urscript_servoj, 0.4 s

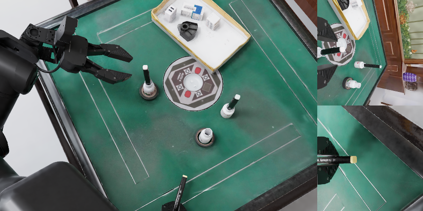R joints -29 -69 70 -157 73 -27 82, 204 -108 65, 43 19 -88, -40 91 0, 16. L joints 14 24 29 -141 5 52 -71, 388 234 181, 57 -68 -47, -77 -64 0, 46. Camera 166 -80 968, 24 21 -95, 67 -74 0
servoj([-0.5105, -1.1996, 1.2208, -2.7438, 1.2654, -0.4685, 1.4363]) # right
rq_move(218) # right
servoj([0.2479, 0.4262, 0.5051, -2.4581, 0.0935, 0.9120, -1.2440]) # left
rq_move(147) # left

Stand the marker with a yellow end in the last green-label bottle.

servoj([-0.4989, -1.1187, 1.1254, -2.6935, 1.1435, -0.3329, 1.4431]) # right
rq_move(255) # right
